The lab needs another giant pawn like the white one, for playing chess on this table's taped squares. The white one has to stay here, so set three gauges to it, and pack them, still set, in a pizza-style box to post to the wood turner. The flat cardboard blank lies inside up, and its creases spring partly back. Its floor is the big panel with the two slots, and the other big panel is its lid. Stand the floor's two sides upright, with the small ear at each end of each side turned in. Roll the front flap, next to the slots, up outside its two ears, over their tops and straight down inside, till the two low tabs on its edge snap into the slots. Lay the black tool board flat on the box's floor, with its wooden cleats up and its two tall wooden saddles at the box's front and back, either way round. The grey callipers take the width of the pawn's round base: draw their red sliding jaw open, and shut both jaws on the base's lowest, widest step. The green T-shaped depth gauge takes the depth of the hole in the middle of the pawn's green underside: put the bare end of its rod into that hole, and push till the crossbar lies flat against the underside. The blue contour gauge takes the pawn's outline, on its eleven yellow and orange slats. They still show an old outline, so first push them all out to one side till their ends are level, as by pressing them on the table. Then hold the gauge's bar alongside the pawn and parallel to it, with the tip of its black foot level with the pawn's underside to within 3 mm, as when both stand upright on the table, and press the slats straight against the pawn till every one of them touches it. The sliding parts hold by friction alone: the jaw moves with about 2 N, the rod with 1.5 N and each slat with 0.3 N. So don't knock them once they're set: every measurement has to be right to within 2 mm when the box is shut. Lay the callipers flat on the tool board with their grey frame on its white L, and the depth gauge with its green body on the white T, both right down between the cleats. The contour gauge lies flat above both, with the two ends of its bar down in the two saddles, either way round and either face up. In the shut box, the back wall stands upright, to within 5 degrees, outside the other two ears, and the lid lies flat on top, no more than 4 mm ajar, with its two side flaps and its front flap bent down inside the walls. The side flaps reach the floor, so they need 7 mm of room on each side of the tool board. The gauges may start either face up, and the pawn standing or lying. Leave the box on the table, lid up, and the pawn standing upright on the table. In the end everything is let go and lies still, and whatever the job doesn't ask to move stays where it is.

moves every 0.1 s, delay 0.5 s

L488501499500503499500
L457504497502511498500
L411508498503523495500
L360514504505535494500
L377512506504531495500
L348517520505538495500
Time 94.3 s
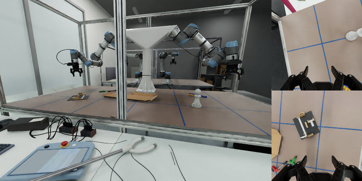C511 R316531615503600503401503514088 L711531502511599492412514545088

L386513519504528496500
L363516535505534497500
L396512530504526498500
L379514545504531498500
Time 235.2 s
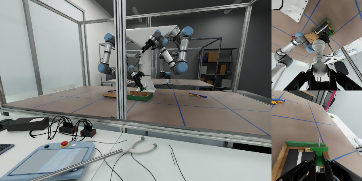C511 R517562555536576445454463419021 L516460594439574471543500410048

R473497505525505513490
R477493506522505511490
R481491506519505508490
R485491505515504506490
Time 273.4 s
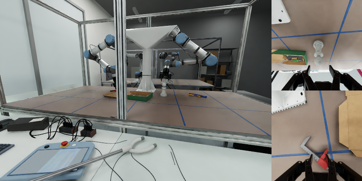C511 R431577662512599511466514407050 L587542598477574436594501467074

R481495498495466486500
R482494499494469487500
R484494499494471488500
R485494500495475489500
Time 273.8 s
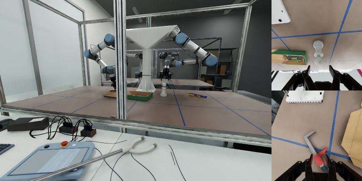C511 R426577660519597515500515401050 L587542598477574436594501467074

R487495500495479490500
R490496500496483492500
R493497500497488494500
R495498500498492496500
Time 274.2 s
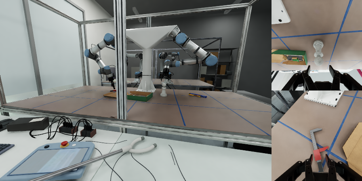C511 R422575660526595518530509405050 L587542598477574436594501467074

R497499501499496498500
R498500501
hold
hold
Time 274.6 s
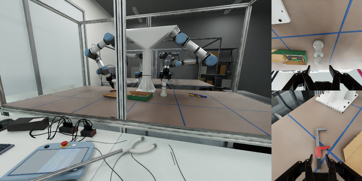C511 R419574660531593519548502412050 L587542598477574436594501467074

hold
hold
hold
R502504501
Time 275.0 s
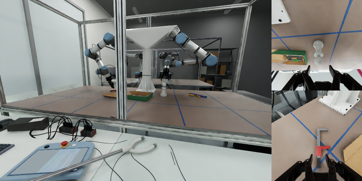C511 R418574660532593520552500415050 L587542598477574436594501467074

R503507501
R504510502
R506511502
R506511502
R506510501
R506510501
R506509501
R506508501
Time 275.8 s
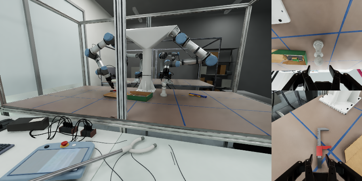C511 R418575660532593520552500415050 L587542598477574436594501467074

R505507501
R505507501
R505506500
R504505500
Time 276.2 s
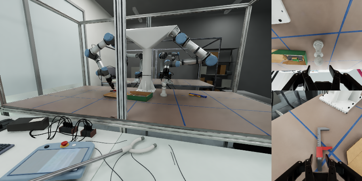C511 R419578661532593520552500415050 L587542598477574436594501467074

R504505500
R504504500
R504503500
R504503500
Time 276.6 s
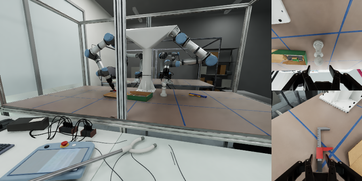C511 R419579661532593520552500415050 L587542598477574436594501467074

R504503500
R504504500
R504504500
R504504500
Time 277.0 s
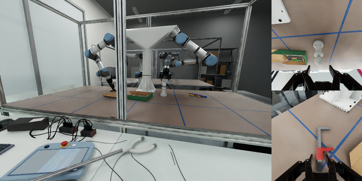C511 R420581661532593520552500415050 L587542598477574436594501467074

R504504500
R503504500
R503504500
R503503500
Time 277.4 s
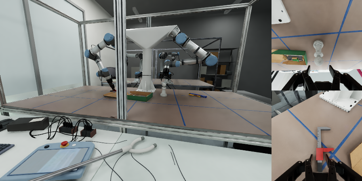C511 R420581662532593520552500415050 L587542598477574436594501467074

R503502500
R503501499
R503501499
R503500499
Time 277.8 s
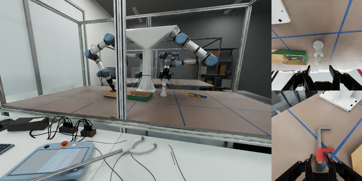C511 R420582662532593520552500415050 L587542598477574436594501467074

R502500499
hold
hold
hold
hold
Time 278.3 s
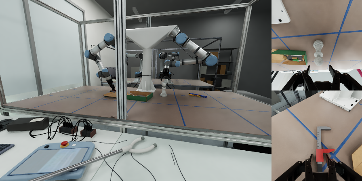C511 R421583662532593520552500415050 L587542598477574436594501467074

hold
R499500500500500500460
R500500500500500500460
R500500500500500500460
hold
R500500500500500500460
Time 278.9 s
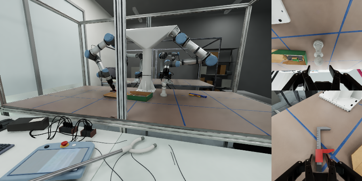C511 R421583662532593520552500415050 L587542598477574436594501467074

R500500500500500500474
R500500500500500500474
R500500500500500500474
hold
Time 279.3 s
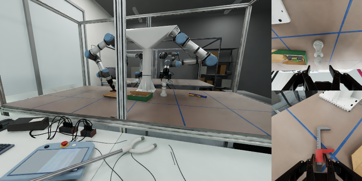C511 R421583662532593520552500415033 L587542598477574436594501467074

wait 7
R500494500
R500488500
R500476500
R499466501
R499458501
R499454501
R499464501
